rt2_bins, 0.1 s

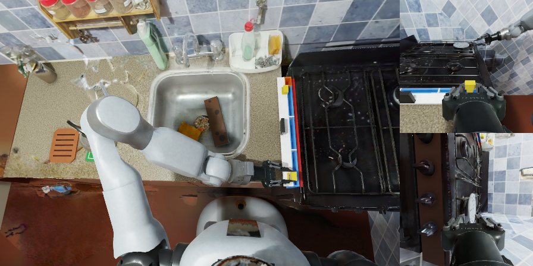R 180 -639 434, 96 0 -29, 29 0 96, 30. L 238 -176 462, 0 -88 -48, -100 0 0, 29. Camera 148 7 1363, 26 16 -95, 3 -99 -16

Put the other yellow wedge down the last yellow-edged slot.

0 128 128 128 128 128 128 182 128 128 124 128 128 128 255
